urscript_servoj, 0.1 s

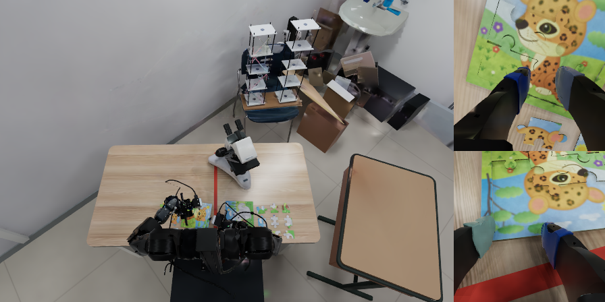R joints 11 24 -67 58 7 15 28, 179 41 15, 25 84 -49, 96 -28 1, 40. L joints -19 -40 43 86 -21 -40 44, 234 127 48, 9 -33 -94, -97 -23 -1, 21. Camera -155 -47 1329, 51 -1 -86, 0 -100 1
servoj([0.2002, 0.4121, -1.1622, 1.0162, 0.1243, 0.2614, 0.4828]) # right
rq_move(155) # right
servoj([-0.3235, -0.6958, 0.7532, 1.5062, -0.3662, -0.7039, 0.7711]) # left
rq_move(201) # left

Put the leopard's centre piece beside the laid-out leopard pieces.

servoj([0.1898, 0.4287, -1.1753, 0.9967, 0.1150, 0.2649, 0.4314]) # right
servoj([-0.4179, -0.6633, 0.8850, 1.4627, -0.3190, -0.7700, 0.7092]) # left
rq_move(202) # left
